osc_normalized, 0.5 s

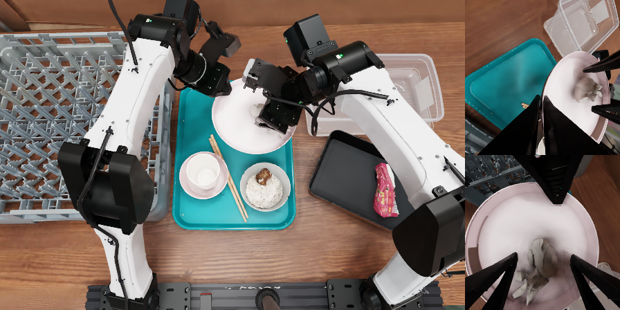R 383 -24 182, 18 46 -87, 93 -37 0, 71. L 438 60 174, 8 -54 -84, -60 -70 39, 5. Camera 65 39 788, 33 2 -94, -2 -100 -2

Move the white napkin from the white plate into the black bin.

[0.005, 0.010, -0.084, 0.007, -0.006, -0.005, -0.63, 0.001, 0.002, -0.001, 0.004, -0.002, 0.001, 1.00]
